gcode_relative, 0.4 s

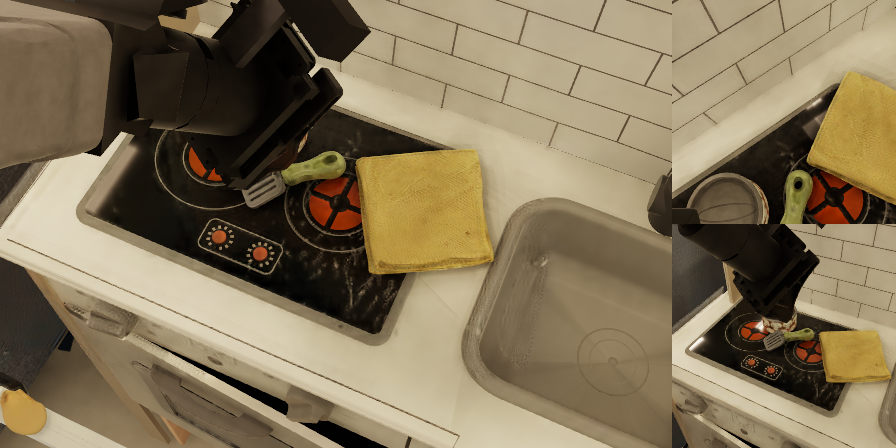R 387 18 155, 60 -29 -74, -55 -83 -12, 33. Camera 92 -169 675, 43 19 -88, 41 -91 0

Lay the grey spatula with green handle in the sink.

G91 G1 X1.2 Y0.8 Z-6.2 A0.3 B0.4 C-0.5 S33.0
